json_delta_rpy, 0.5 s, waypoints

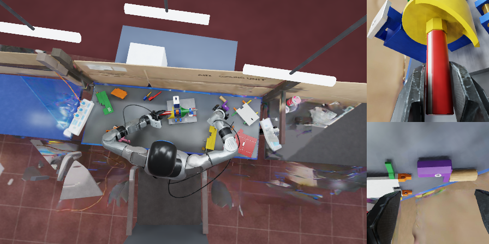R 345 -274 75, 47 -31 -83, 59 80 4, 68. L 275 76 71, 57 -75 -34, -68 -18 -71, 19. Camera 55 -72 1270, 15 2 -99, 15 -99 0

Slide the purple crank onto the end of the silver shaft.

{"right": {"position": {"x": 5.9, "y": -2.5, "z": -17.2}, "rotation": {"roll": -5.3, "pitch": -3.2, "yaw": 2.0}, "grip": 0.84}, "left": {"position": {"x": -0.1, "y": -0.1, "z": 0.0}, "grip": 0.00}}
